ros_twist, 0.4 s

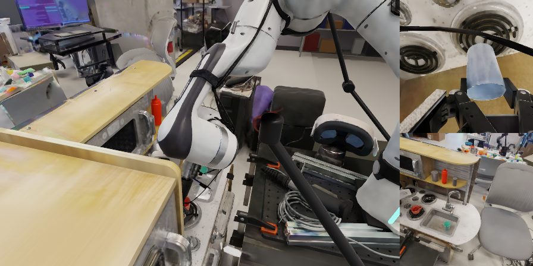R 553 223 193, 21 52 -82, -94 35 -2, 48. Camera 312 586 747, 28 -81 -52, -95 -32 0

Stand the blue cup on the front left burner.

twist: {linear: {x: 0.002, y: 0.028, z: -0.060}, angular: {x: -0.01, y: -0.02, z: -0.01}}
gripper: {position: 0.008}
